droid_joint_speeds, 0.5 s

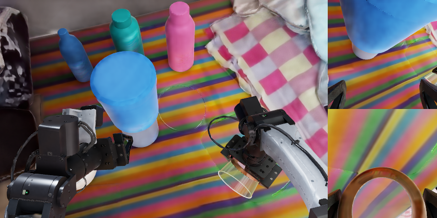R joints 15 90 62 -66 -3 56, 238 -161 90, -8 3 -100, -66 -75 3, 96. L joints -5 53 63 -58 13 -14, 247 173 264, 63 -27 -72, -5 -95 32, 87. Camera 1 0 880, 47 8 -88, 3 -100 -7

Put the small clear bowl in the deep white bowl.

[-0.03, 0.28, 0.23, -0.19, -0.29, -0.06, 0.07, -0.57, -0.35, -0.57, 0.55, -0.21, -0.60, 0.30]
